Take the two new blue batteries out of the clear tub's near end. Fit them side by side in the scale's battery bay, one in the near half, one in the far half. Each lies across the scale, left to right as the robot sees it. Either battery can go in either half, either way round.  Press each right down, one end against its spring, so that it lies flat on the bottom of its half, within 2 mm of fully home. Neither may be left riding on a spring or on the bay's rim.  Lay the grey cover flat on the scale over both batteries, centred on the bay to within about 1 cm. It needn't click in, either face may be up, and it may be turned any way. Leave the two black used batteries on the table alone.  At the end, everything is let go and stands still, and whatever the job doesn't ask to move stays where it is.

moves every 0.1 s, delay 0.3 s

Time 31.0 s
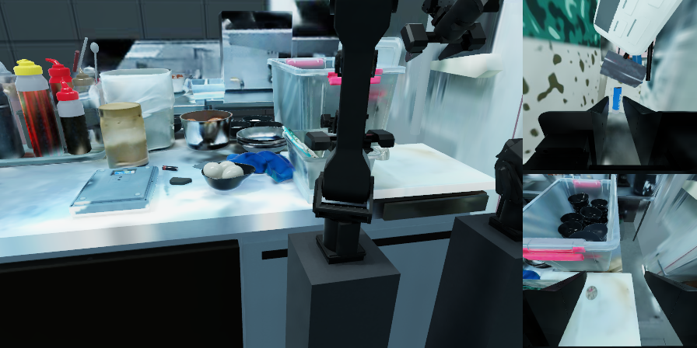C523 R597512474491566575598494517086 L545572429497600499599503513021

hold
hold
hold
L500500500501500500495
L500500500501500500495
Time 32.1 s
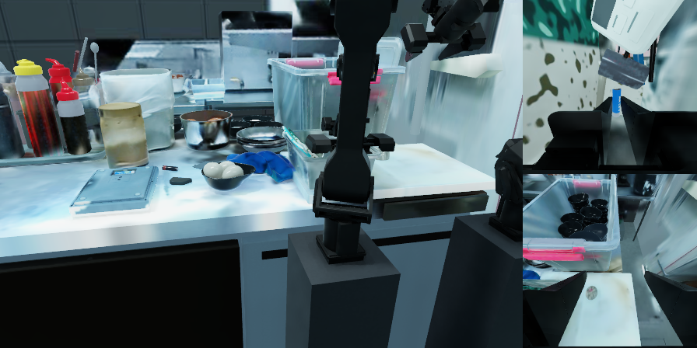C523 R597512474491566575598494517086 L546574429495600498599505513010

L500500500500500500495
L500496500500500500505
L500491500
L500482501
L500475501
L499464502502500499500
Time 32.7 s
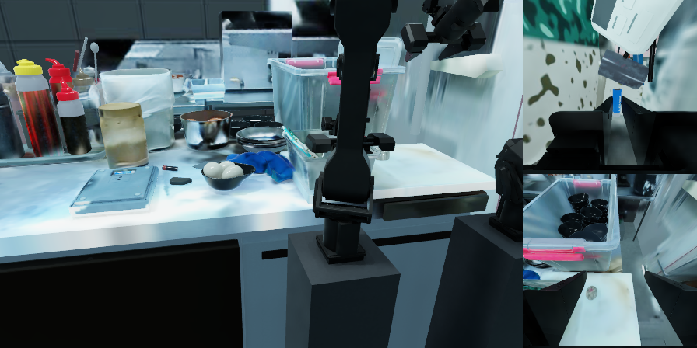C523 R597512474491566575598494517086 L546573429495600499599505513010

L499455501504500498500
L494450503505498498500
L489450504506496498500
L468460510510489499500
L450472515513483499500
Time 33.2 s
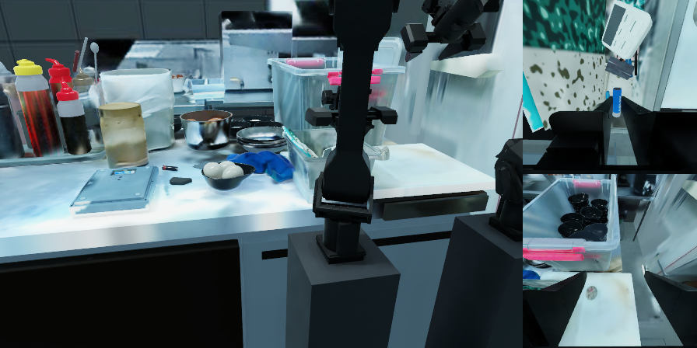C523 R597512474491566575598494517086 L545556430496600501599504514010

L438484515513479500500
L435490513511478501500
L433499508507477502500
L432504505504475502500
L432508503503475502500
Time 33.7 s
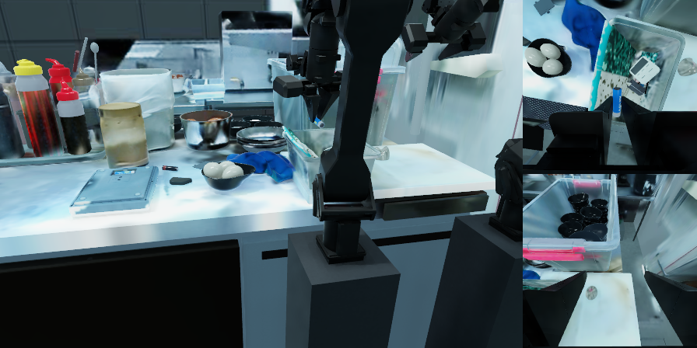C523 R597512474491566575598494517086 L524541435494598518592498538010

L432508503503475502500
L431507503503474502500
L432506503503474502500
L431507503503474502500
L432507503503474502500
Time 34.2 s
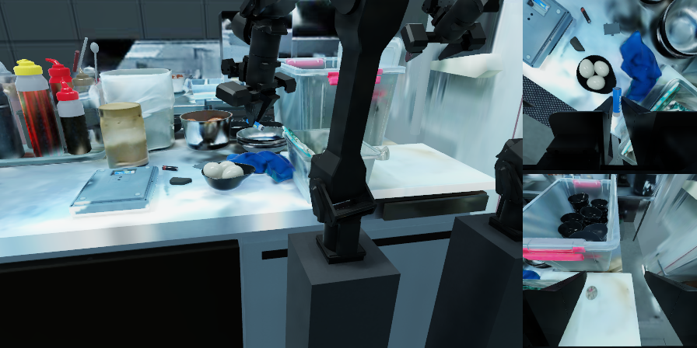C523 R597512474491566575598494517086 L489543436482596520568497573010

L432508503503474502500
L432508503503474502500
L437510503503477501500
L442513503502481501500
L450518504501485501500
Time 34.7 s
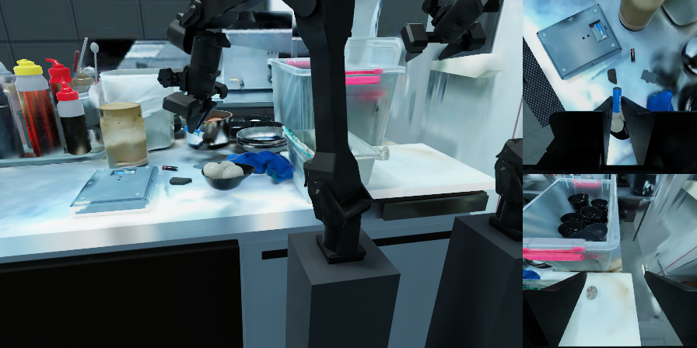C523 R597512474491566575598494517086 L455548436471595513529495596010

L454521505501487501500
L459525506501489501500
L461527505500491500500
L467523504500493500500
L473519503500494500500
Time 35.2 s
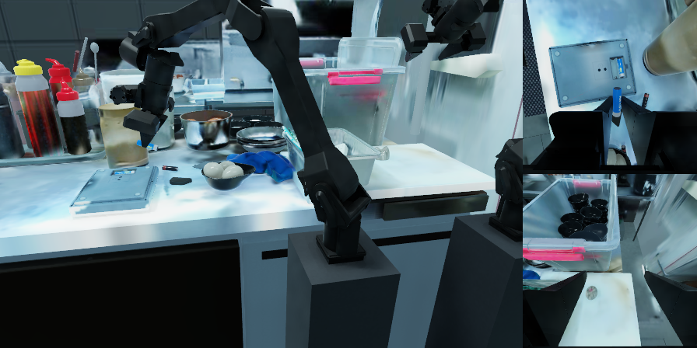C523 R597512474491566575598494517086 L429557437467594506500493600010

L482512503500496500500
L489509502
L495504501
L498501500
hold
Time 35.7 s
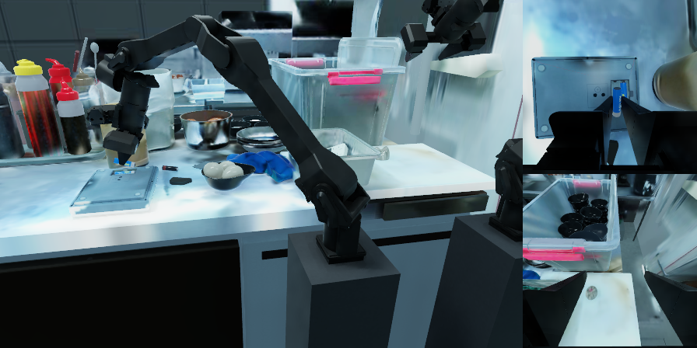C523 R597512474491566575598494517086 L415567439466594502489494599010

hold
L497503500500499500500
L494506500
L495508501
L497510501
L499508501
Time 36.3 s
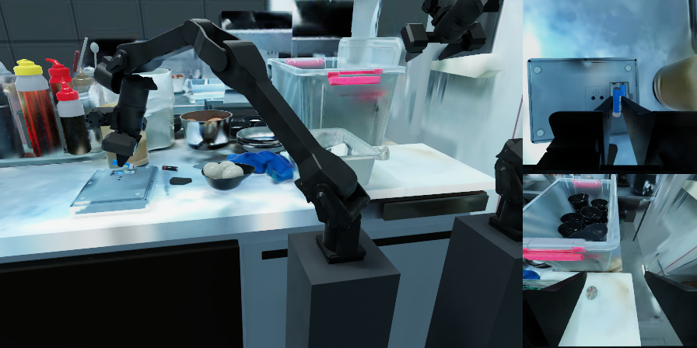C523 R597512474491566575598494517086 L414568439466594502489494599010

L500508500
L502505501
L503504501
L502502500
hold
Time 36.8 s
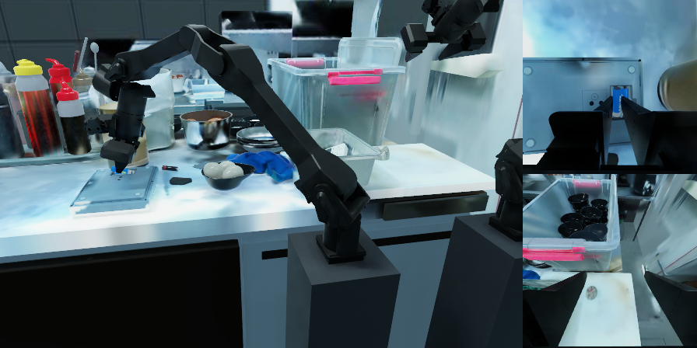C523 R597512474491566575598494517086 L413572439466594502488494599010

hold
hold
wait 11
L500499500500499500514
L500498500500499500509
L500499500500500500505
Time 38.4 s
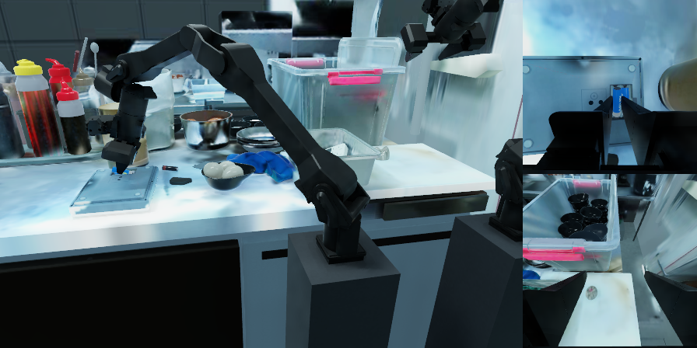C523 R597512474491566575598494517086 L413572439466594502488494599010

hold
L499494500
L499488499
L494489500499507499494
L489494499499514498494
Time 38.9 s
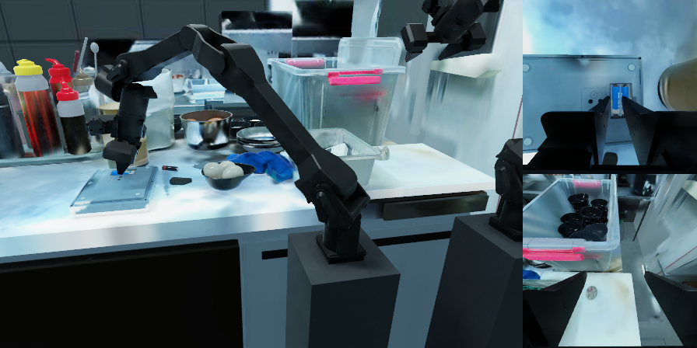C523 R597512474491566575598494517086 L413572439466594502488494599018

L490499499500513498492
L493504499500509498494
L497505501500504499495
L499506500
L502507501
